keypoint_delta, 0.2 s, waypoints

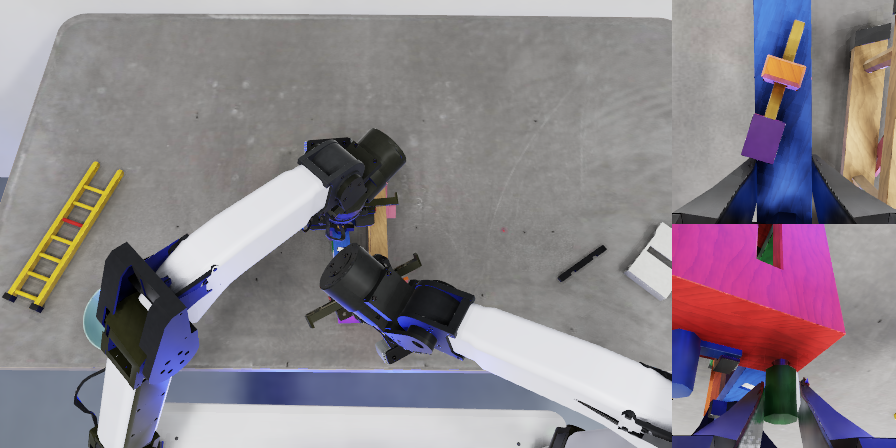R 15 698 234, -27 83 50, -88 -1 -47, 16. L 3 727 346, -2 96 30, 100 0 8, 26. Camera 839, 0 91 41, 100 0 0

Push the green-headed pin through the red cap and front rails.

R497498502487498494515499509 L500501500475499498526499502
